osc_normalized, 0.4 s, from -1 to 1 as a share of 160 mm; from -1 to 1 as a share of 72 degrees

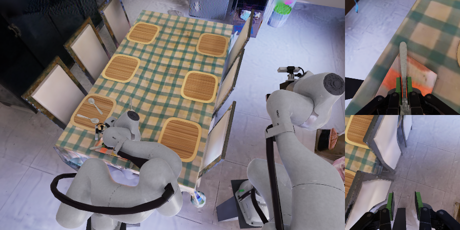R 347 -441 389, 48 0 -88, -1 -100 0, 39. L 317 440 34, -11 65 -75, 99 17 0, 11. Camera -157 43 1134, 51 -2 -86, -5 -100 -1

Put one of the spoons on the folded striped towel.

[0.000, 0.000, 0.000, 0.000, 0.000, 0.000, 0.10, 0.003, -0.003, -0.001, 0.000, 0.000, 0.000, 1.00]
